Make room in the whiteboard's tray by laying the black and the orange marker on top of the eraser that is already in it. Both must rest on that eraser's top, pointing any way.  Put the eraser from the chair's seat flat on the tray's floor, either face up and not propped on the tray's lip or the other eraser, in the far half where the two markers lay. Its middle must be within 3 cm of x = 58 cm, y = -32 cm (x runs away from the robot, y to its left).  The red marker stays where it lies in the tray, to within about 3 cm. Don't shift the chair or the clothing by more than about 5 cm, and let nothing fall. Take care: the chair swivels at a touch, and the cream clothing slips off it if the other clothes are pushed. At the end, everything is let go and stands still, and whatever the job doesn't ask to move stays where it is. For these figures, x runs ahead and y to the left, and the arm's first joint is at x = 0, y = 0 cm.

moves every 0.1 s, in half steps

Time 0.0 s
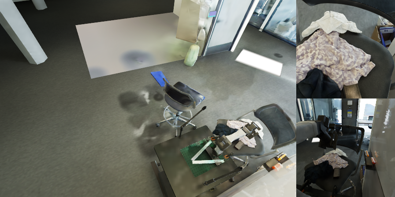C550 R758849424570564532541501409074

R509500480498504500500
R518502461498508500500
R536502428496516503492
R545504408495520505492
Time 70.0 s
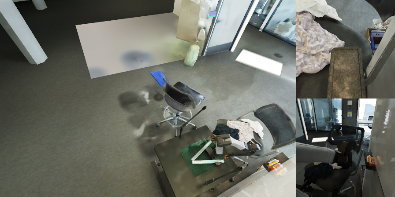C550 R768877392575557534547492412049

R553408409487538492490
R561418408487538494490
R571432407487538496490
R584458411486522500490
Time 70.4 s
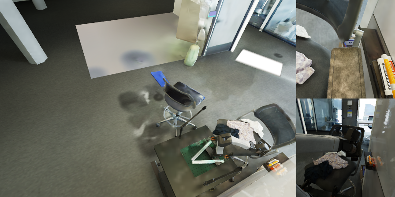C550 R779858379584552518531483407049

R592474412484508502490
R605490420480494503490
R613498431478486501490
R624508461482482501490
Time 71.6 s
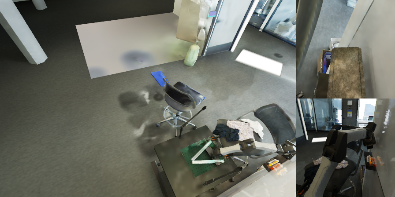C550 R834856371585550518537467413049

R525602506501508510490
R513608506501506510490
R501628506502504514490
R492632503501504518490
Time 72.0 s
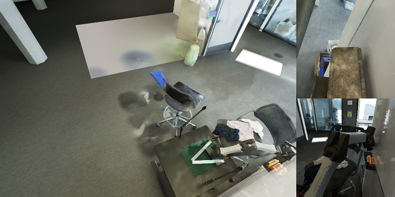C550 R837863371586547517536466413049

R490616503501504518490
R492598503500504516490
R494594503500504514490
R493590505500504514490
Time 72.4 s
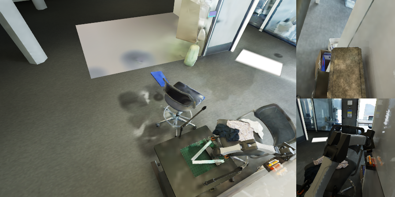C550 R837867371586547517536466413049

R490586503500504516490
R490578503500504516490
R492574503500504514490
R493572505502504514490
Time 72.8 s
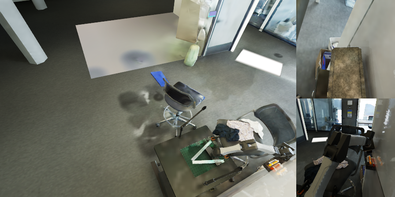C550 R837869371586548517536467413049

R493574505500504514490
R492566503502504514490
R497546505501502510490
R499520504
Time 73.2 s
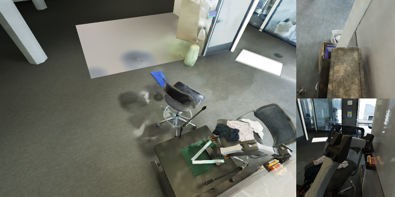C550 R836877371583553516536469412049

R500504502
R500496502
R500496502
R500496502
R500496502
R500496502
R500496502
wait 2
R500496502
R499496506
R496496511
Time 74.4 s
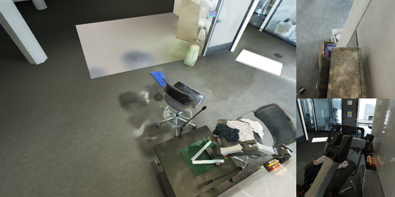C550 R836878371583553515536469412049

R496498511
R495500509
R493498507
R493498507
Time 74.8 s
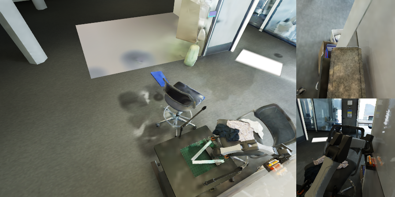C550 R836878372583553515536469412049

R493498507
R493498507
R493496507
R495496505
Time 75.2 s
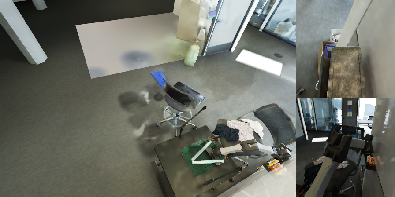C550 R836878372584553515535469412049

R496496503
R496496503
R496496503
R498496502
hold
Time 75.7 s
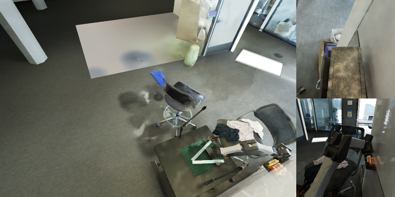C550 R836878372583553515536469412049

hold
R500496500
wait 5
R502496500500500500514
R502496500500500500510
R502496500500500498507
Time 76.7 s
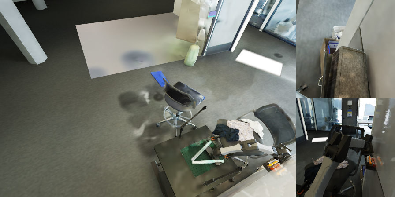C550 R834879372582555515536470412059

R508490499
R508490499
R504496499
R502496500
